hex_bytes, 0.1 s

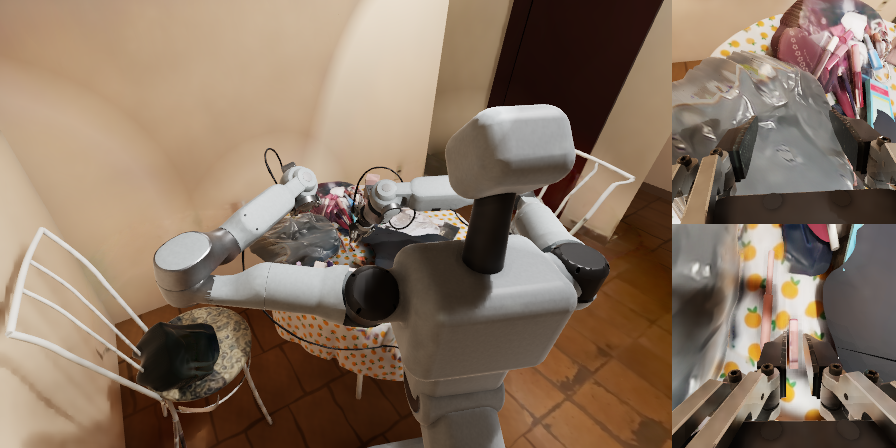R 57 793 986, -26 89 36, 93 14 34, 16. L -103 656 982, -1 74 67, 92 -25 29, 59. Camera 821, 0 59 81, 100 1 0

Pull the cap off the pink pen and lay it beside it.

828808750800800800D4B7FA7FC803800800800681
